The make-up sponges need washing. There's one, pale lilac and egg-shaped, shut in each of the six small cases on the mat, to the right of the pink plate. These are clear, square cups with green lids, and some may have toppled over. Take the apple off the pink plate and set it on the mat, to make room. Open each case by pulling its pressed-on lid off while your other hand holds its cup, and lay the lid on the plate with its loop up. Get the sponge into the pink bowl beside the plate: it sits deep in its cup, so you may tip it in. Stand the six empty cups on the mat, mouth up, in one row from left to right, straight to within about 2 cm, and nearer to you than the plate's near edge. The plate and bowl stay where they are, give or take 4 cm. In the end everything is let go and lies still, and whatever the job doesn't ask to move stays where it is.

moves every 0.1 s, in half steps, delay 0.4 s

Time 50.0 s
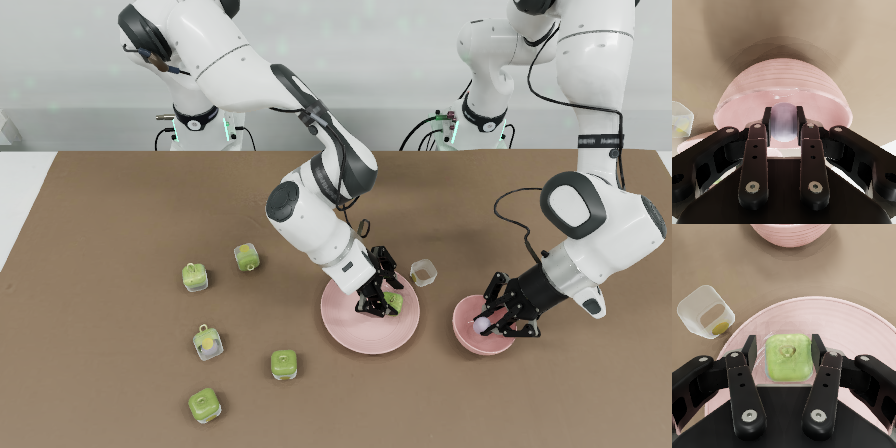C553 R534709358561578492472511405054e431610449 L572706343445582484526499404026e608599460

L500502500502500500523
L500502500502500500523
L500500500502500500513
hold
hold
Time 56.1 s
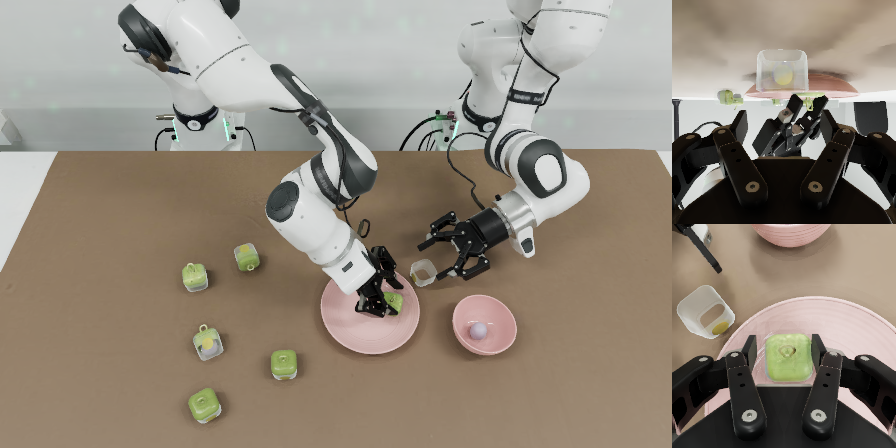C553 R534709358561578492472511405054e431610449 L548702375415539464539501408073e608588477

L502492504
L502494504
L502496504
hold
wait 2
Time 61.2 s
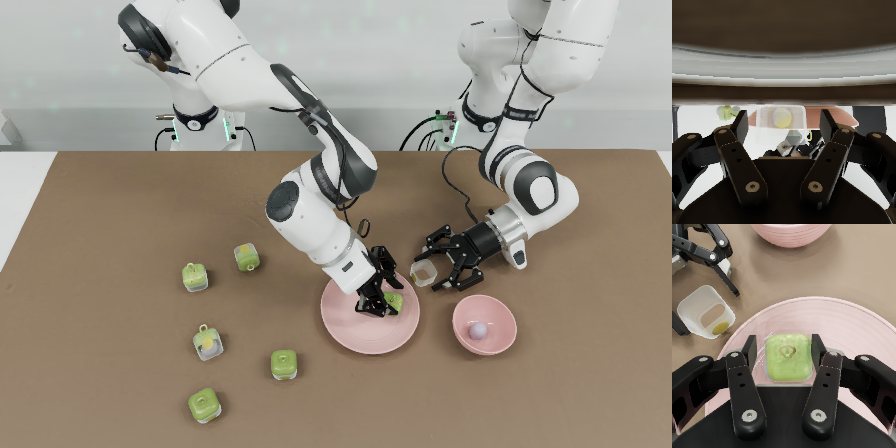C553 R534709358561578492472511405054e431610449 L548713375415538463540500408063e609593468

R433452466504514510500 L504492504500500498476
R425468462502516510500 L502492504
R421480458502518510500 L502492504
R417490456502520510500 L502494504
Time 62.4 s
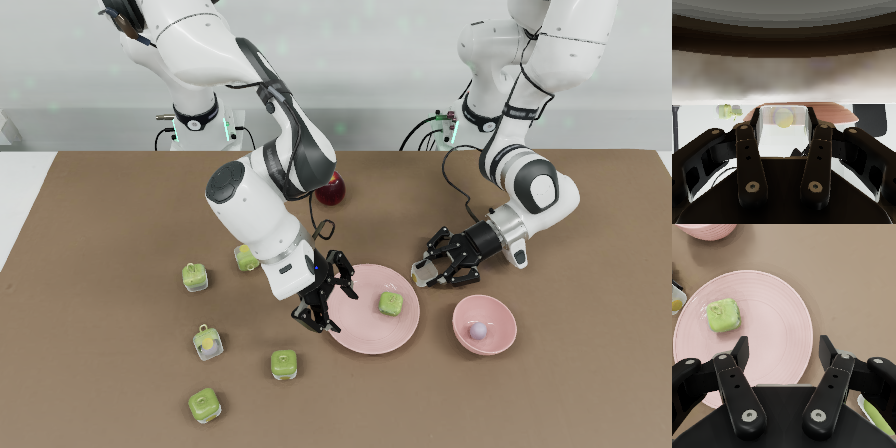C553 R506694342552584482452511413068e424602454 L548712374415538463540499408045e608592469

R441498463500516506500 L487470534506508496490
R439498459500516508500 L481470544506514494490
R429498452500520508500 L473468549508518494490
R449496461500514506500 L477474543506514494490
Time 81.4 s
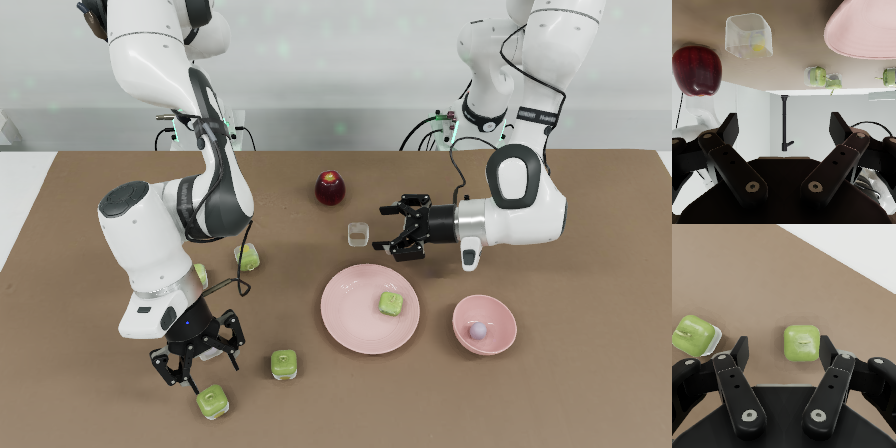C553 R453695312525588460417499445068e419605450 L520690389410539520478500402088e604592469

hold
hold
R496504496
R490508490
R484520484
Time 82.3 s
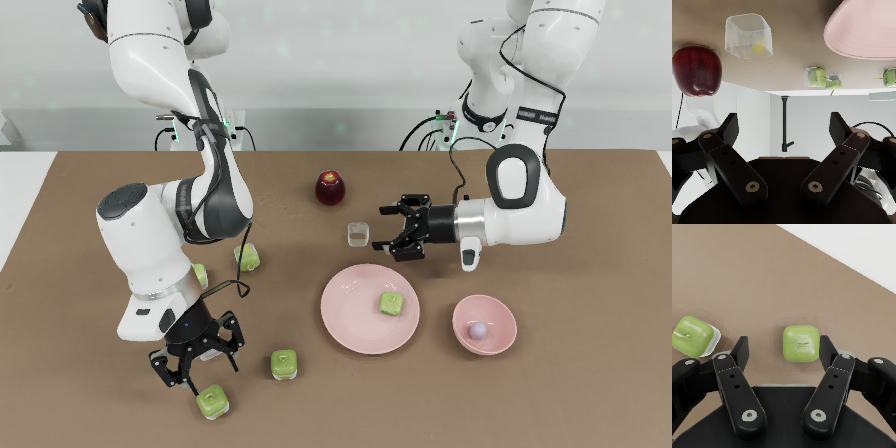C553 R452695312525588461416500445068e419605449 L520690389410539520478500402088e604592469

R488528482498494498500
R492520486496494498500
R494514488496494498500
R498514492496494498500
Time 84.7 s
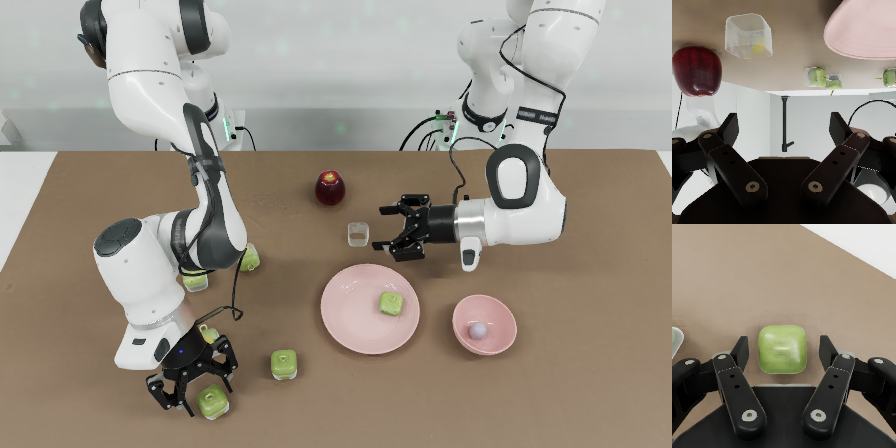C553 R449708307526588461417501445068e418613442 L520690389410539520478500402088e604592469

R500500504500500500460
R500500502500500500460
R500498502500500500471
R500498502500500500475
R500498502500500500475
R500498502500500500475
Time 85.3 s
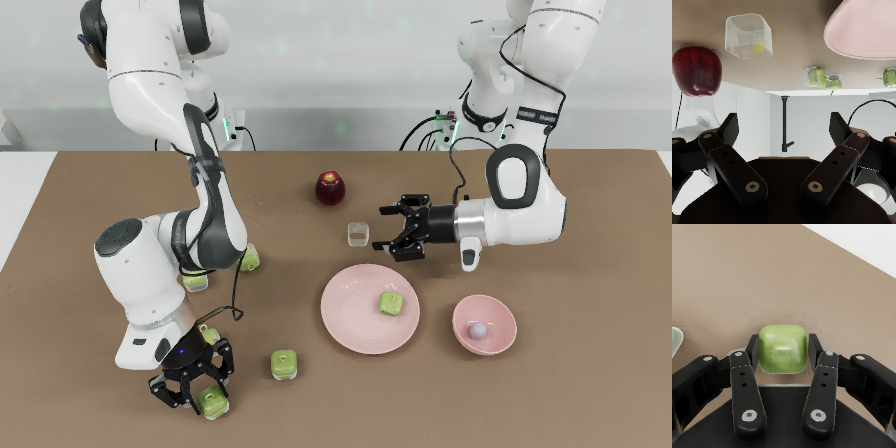C553 R449708307526588461417500445047e418613442 L520690389410539520478500402088e604592469

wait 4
R500486504
R500472504
R504444508500498502490
R510416514500494502490
R510416516502494502490
R519414534506490504490
R525418547506486504490
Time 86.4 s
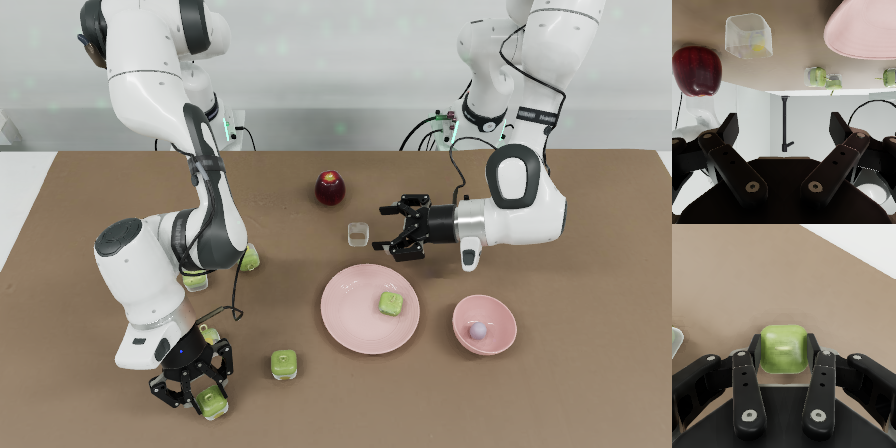C553 R449708307526588461417500445045e418613443 L520690389410539520478500402088e604592469

R527424555506484506490
R534440571506482508490
R538454587506480508490
R544464597506478508490
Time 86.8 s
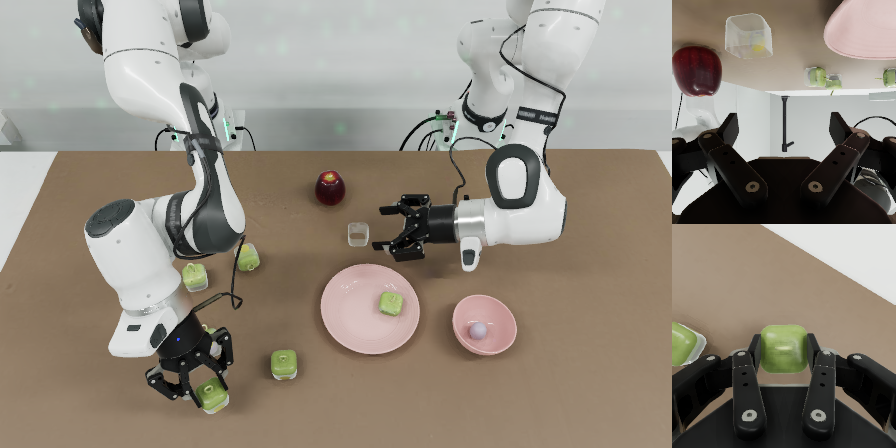C553 R451696308528587460418501442045e417608446 L520690389410539520478500402088e604592469

R528478581506484508490
R526484583506484508490
R526490587506482508490
R534492595506480508490
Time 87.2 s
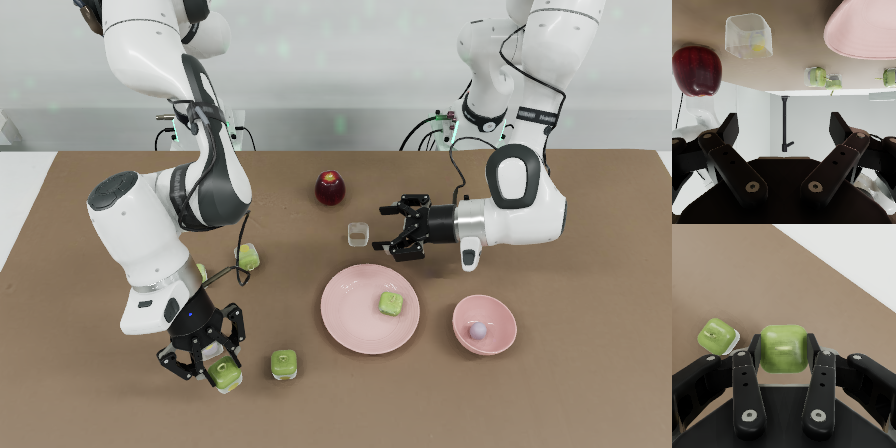C553 R458687314532587463424501435045e418603451 L520690389410539520478500402088e604592469

R528492583506484508490
R530488585504484506490
R532486589504484506490
R536488595502482506490
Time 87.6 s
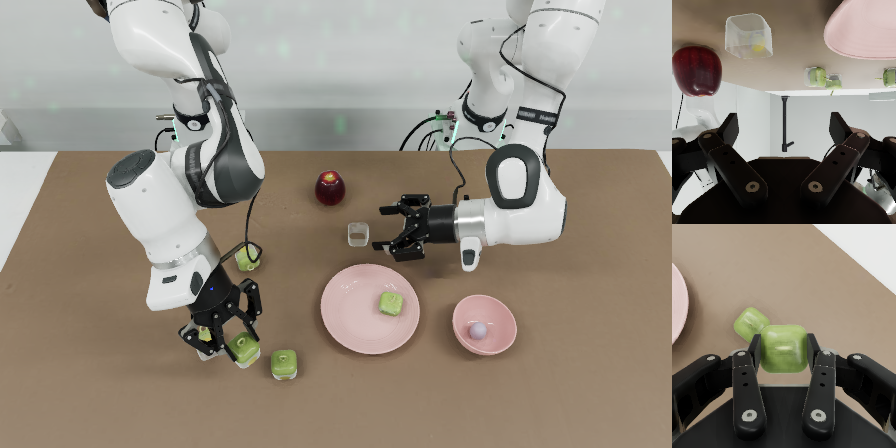C553 R465686324534588467430501429045e418598457 L520690389410539520478500402088e604592469

R528488581502484504490
R530486583502484504490
R532486583500484504490
R538486589500482502490
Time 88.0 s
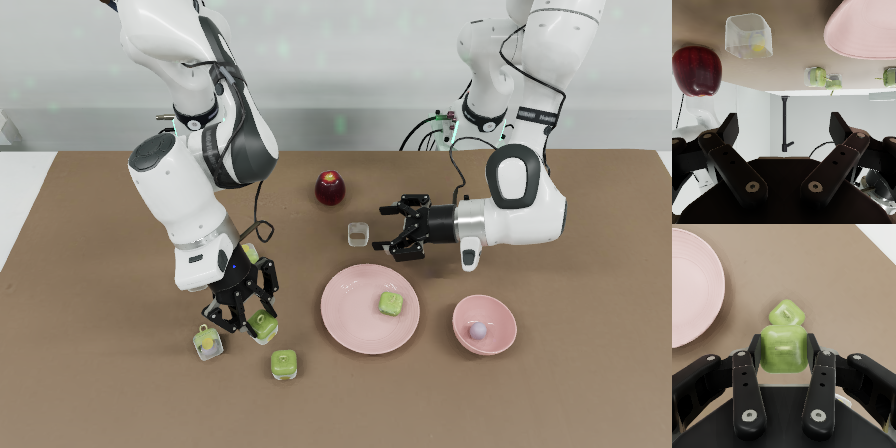C553 R472685335536589472436501423045e418594462 L520690389410539520478500402088e604592469

R532486575500486502490
R532484577500486500490
R534484579500486500490
R538484585500484500490
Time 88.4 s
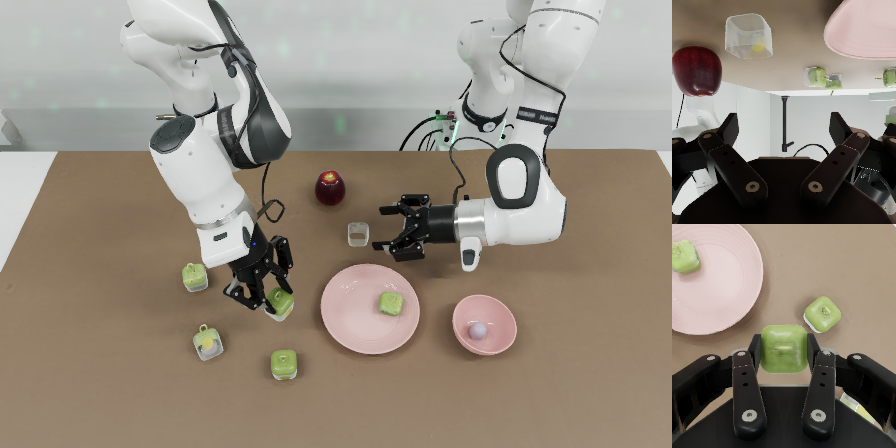C553 R478685346537590476444501417045e418590468 L520690389410539520478500402088e604592469

R530484573498486500490
R532484575498486500490
R534484577498486500490
R540484585498484500490
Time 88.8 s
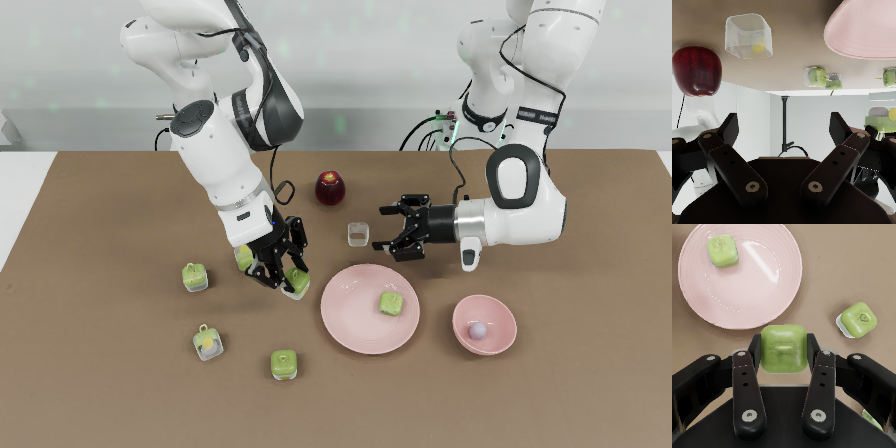C553 R485685356539590479451501413045e418587473 L520690389410539520478500402088e604592469

R532482571498486498490
R534482573498486498490
R534482575498486498490
R540482581498484498490
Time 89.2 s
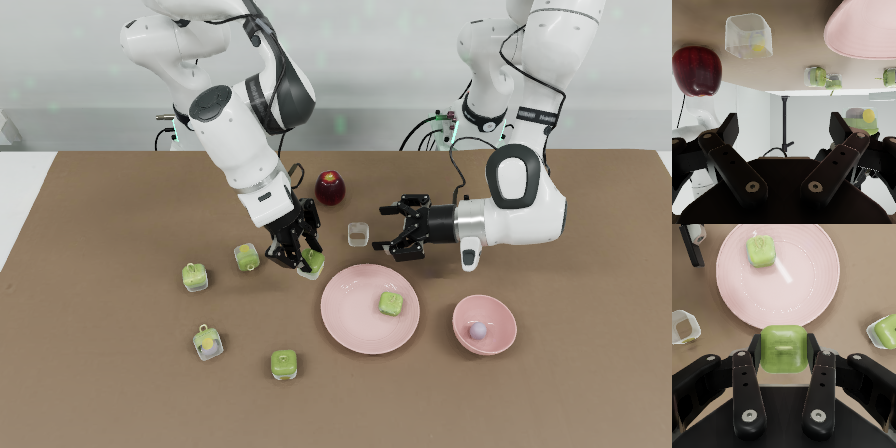C553 R492684367541590483459501409045e419585478 L520690389410539520478500402088e604592469

R532482567498488500490
R541484561498488500490
R551486553498488498490
R559488549498488498490
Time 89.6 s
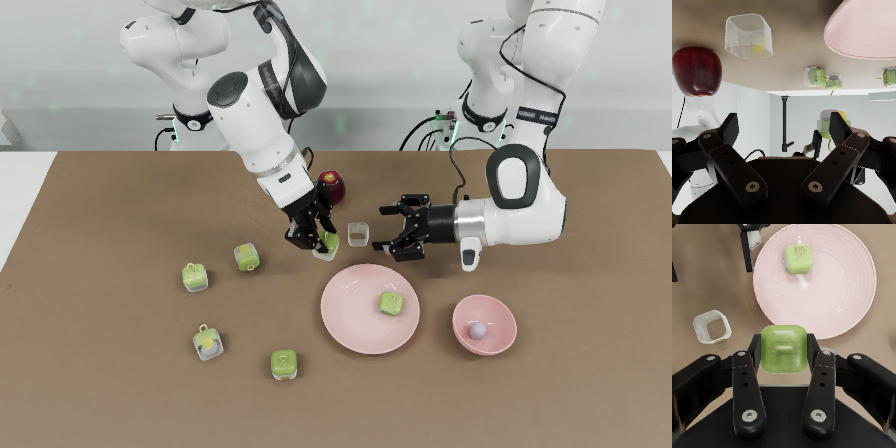C553 R499684377543589486467501405045e419583483 L520690389410539520478500402088e604592469

R543488533498492498490
R540492517
R536494505
R538496499
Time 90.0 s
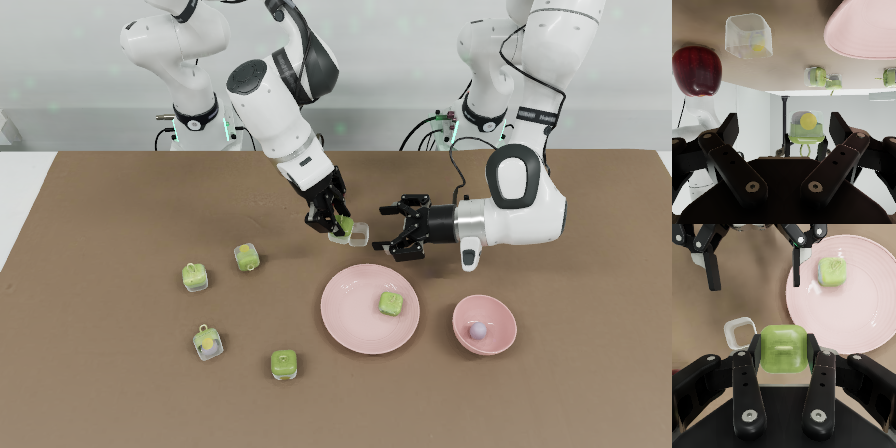C553 R507683386545589489475501403045e419582486 L520690389410539520478500402088e604592469

R540498495
R540500491502502500490
R534500485
R533500479
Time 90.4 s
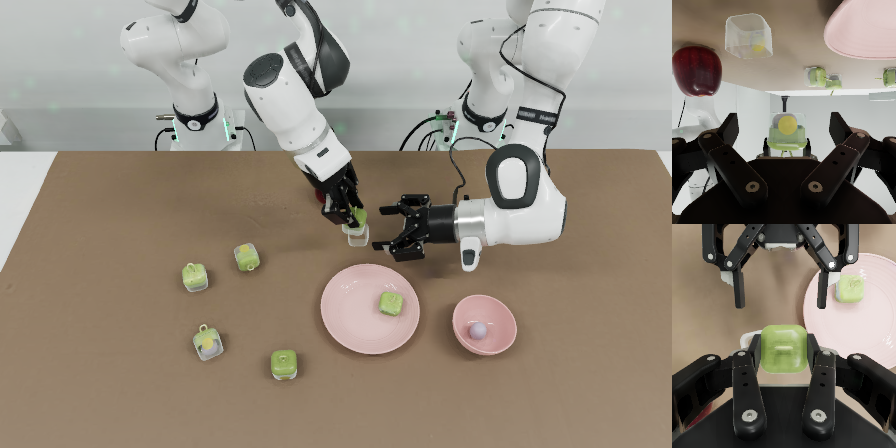C553 R513683390546588490479500402045e420582487 L520690389410539520478500402088e604592469

R531500477
R533500477
R533500477
R529500479
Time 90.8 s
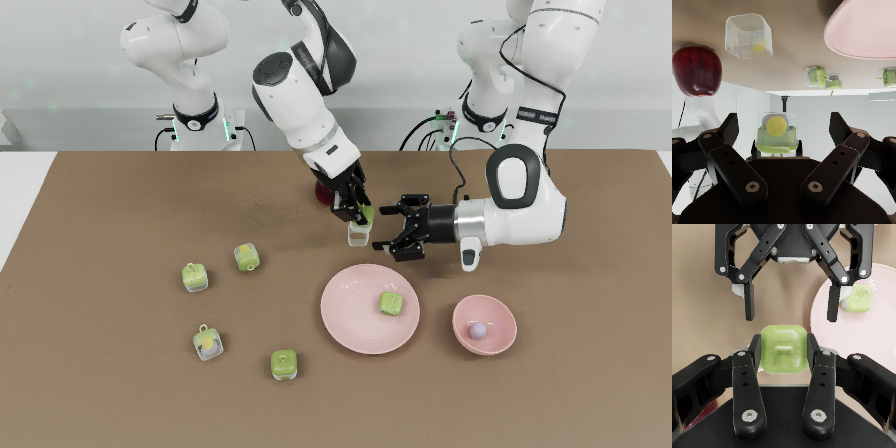C553 R517683392546588490480500402045e421583486 L520690389410539520478500402088e604592469

R523500479
R516498480
R512498480
R512496482
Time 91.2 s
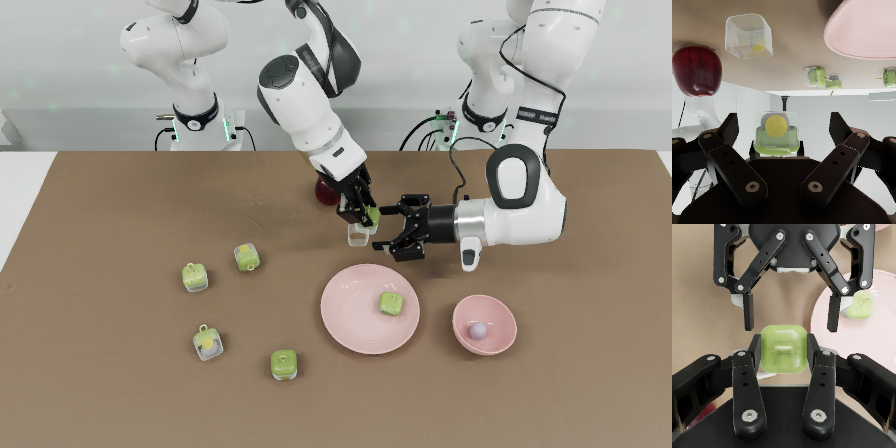C553 R520683391547588491480500402045e422583484 L520690389410539520478500402088e604592469

R510496482
R510496482500506502490
R510496482
R510498484
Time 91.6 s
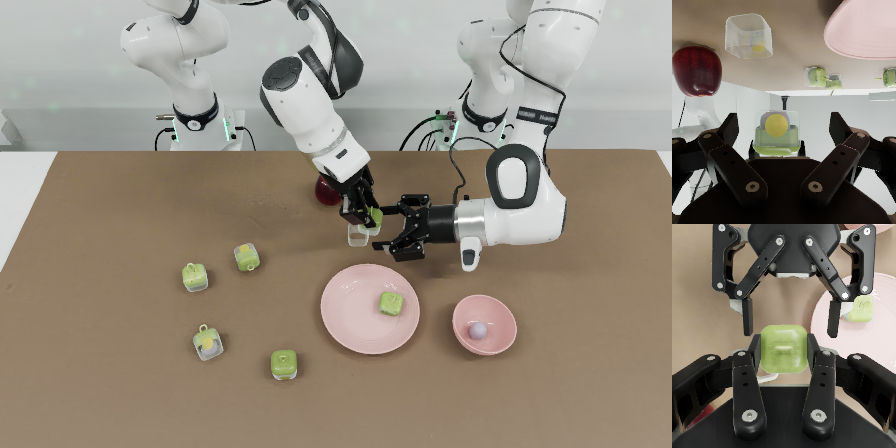C553 R521683391547588491480500402045e423584483 L520690389410539520478500402088e604592469

R510498484
R510498484
R510498484
R510498486
R510498486
R510498486
R508500486
R508500486
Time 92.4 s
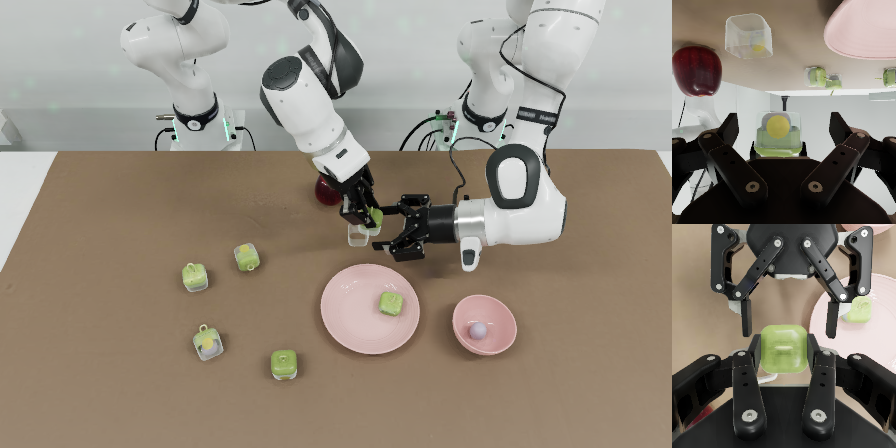C553 R521683391547588490480500402045e423584483 L520690389410539520478500402088e604592469

R506498488
R506498488
R506498488
R506498488
R506498488
R506498490
R504500492
R502500496
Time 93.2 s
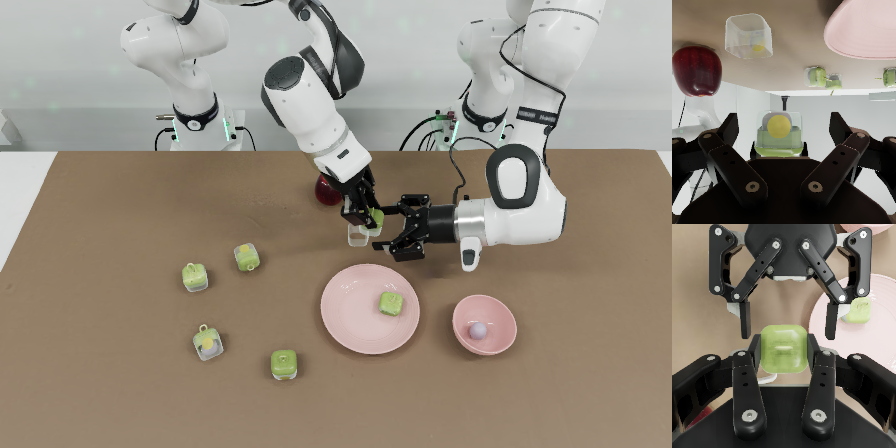C553 R521683390547588490479500402045e423584483 L520690389410539520478500402088e604592469

hold
hold
L500500500500500500460
R496500502 L500500500500500500460
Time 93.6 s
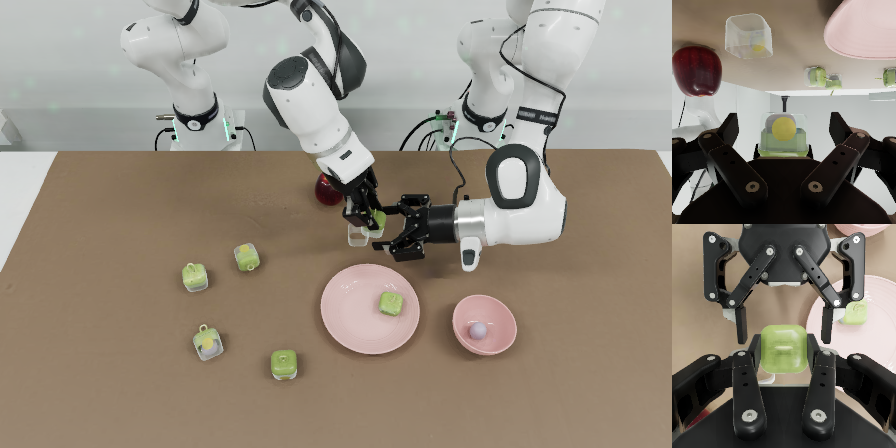C553 R522683389546588489478500402045e424585482 L520690389410539520478500402088e604592469

R496500502 L500500500500500500460
R496500504 L500500500500500500460
R498498504 L500500500500500500468
R496498502 L500500502500500500473
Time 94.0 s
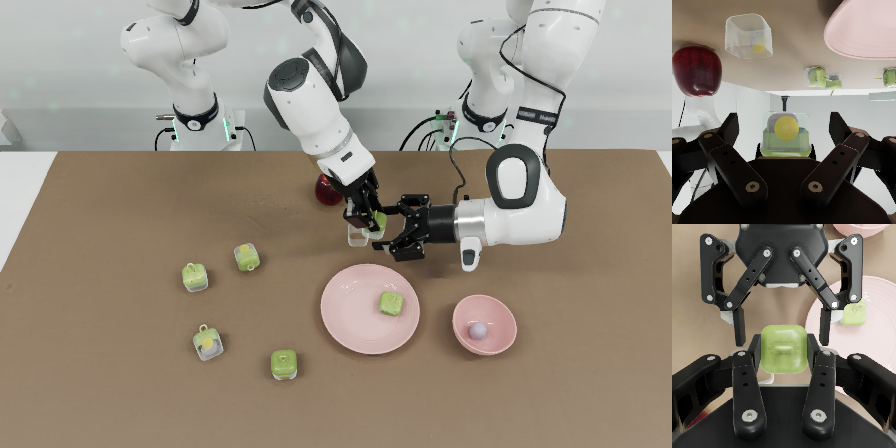C553 R523683388546588489478500403045e424585482 L520690389410539520478500402078e604592469

R496498502 L500500502500500500476
R496498502 L500500502500500500476
R496498502 L500500502500500500476
R496498502
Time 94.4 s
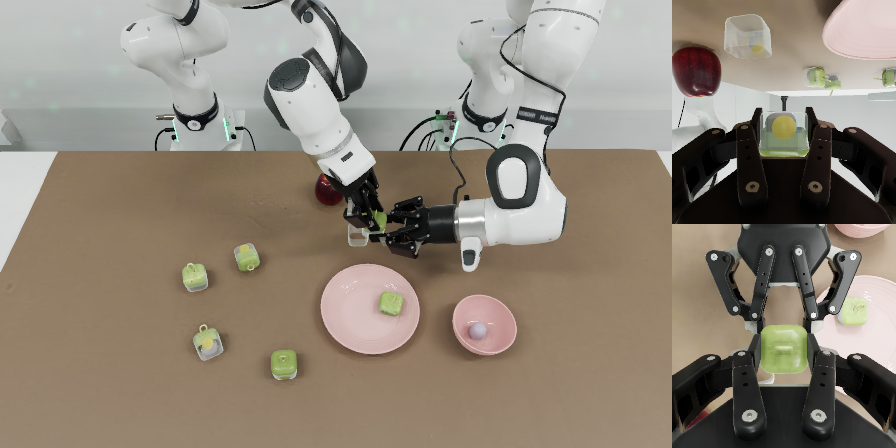C553 R523683389546588489478500402045e424585482 L520690389410539520478500402044e604592469

R496498502
R496498502
R496498502
R496492502 L500502502
R496486502 L500504502
R496468502 L500510502
R496450502 L500516502
R498436490 L514518498
R500428480496502498490 L526522497
R501452458494502496490 L552520487
R503482442492502494490 L575514478
R503504450494502496490 L571510478
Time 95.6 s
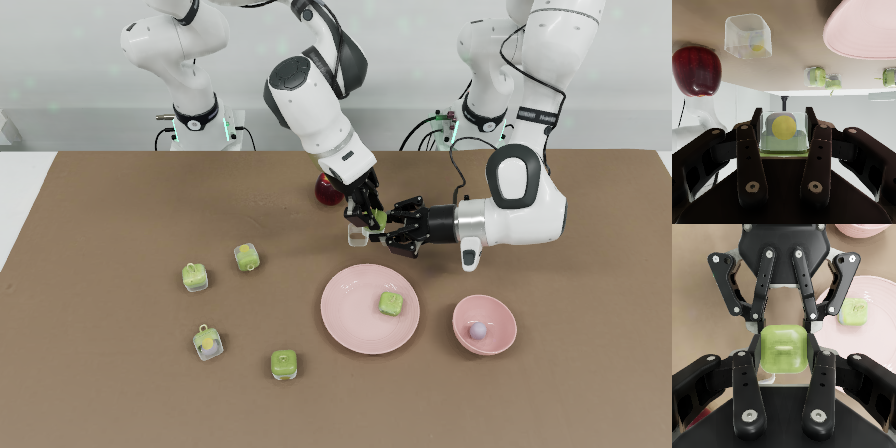C553 R523681389546588490478501402045e424585482 L520690389410539520478500402044e604592469

R512528436494500494490 L573504464498502504490
R520542422490500492490 L569500452498502504490
R524552409488500490490 L569500442498502502490
R522544425490498492490 L549504451
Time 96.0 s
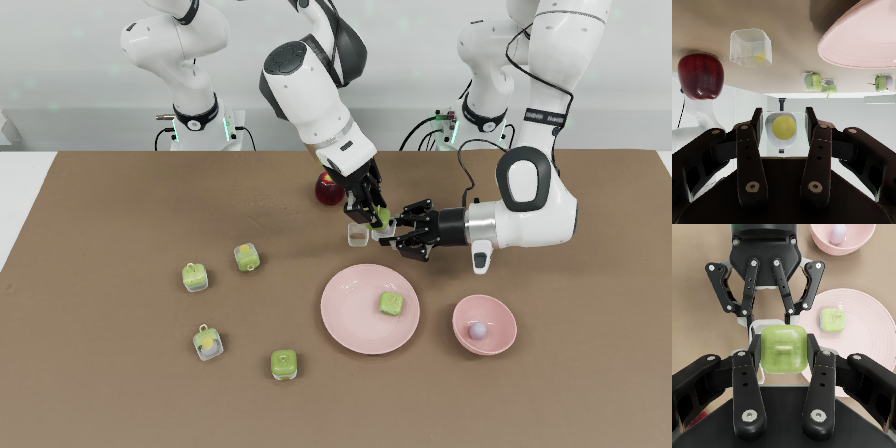C553 R523674383547587487476498403045e423585482 L526691387410540519480501402044e606592469

R522544425492498490490 L545508441500500502490
R522540421490500490490 L544510433
R524540413490500488490 L550512421502498502490
R522532429492500488490 L542512433
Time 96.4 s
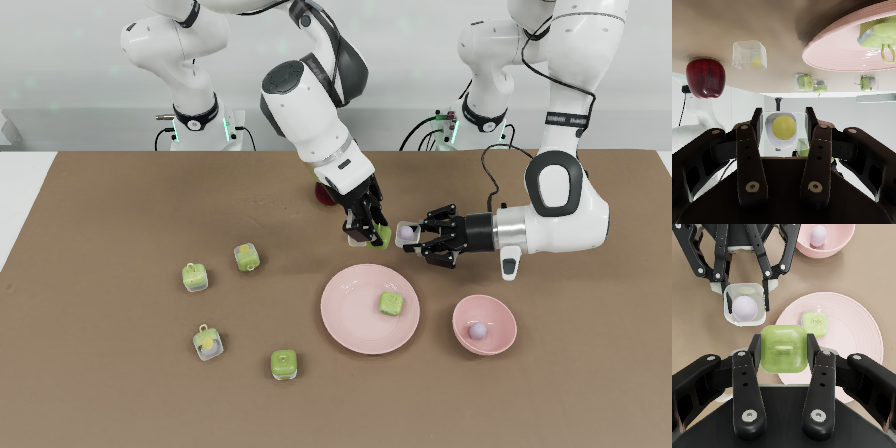C553 R524679373549586482474495404045e426588475 L539689381410540517482500402044e609593467

R522536429492500488490 L546512427502498502490
R524538425490500488490 L548512425
R526540421490500486490 L554510417502498502490
R524534435492498488490 L544510431
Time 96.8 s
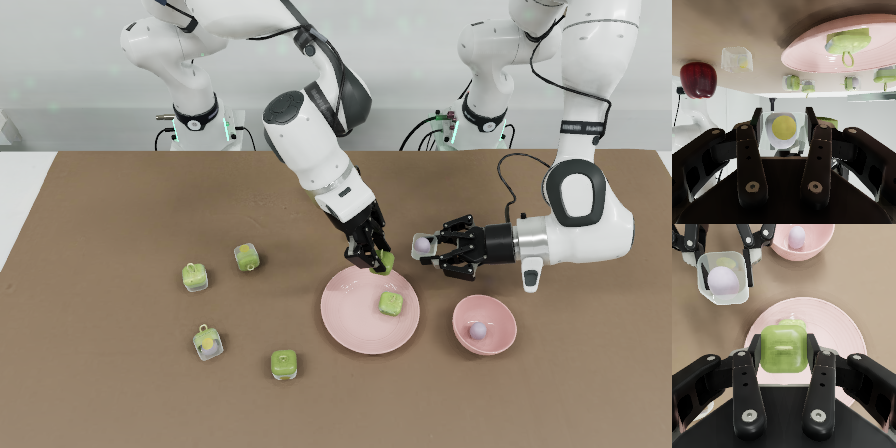C553 R525684364550584479472492404045e428593468 L544688374410540514484499401044e611596464

R521538441492498488490 L546512427502500502490
R521538448494498488490 L548512425502500502490
R521542450492500488490 L554512415502498502490
R519532460494500488490 L544512429
